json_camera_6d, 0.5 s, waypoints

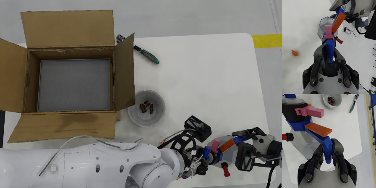R 293 132 805, -65 -21 73, 12 -98 -18, 16. L 185 191 755, 71 8 70, 61 42 -67, 19. Camera 970, 0 -25 -97
{"right": {"position": [0.293, 0.132, 0.805], "rotation": [-0.754, 0.029, -0.656, 0.119, -0.976, -0.180], "gripper": 0.016}, "left": {"position": [0.185, 0.191, 0.755], "rotation": [0.346, -0.902, -0.257, 0.608, 0.424, -0.672], "gripper": 0.019}}

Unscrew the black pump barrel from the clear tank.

{"right": {"position": [0.292, 0.133, 0.804], "rotation": [-0.753, 0.029, -0.657, 0.117, -0.977, -0.177], "gripper": 0.000}, "left": {"position": [0.146, 0.154, 0.774], "rotation": [0.243, -0.939, -0.242, 0.716, 0.342, -0.609], "gripper": 0.000}}
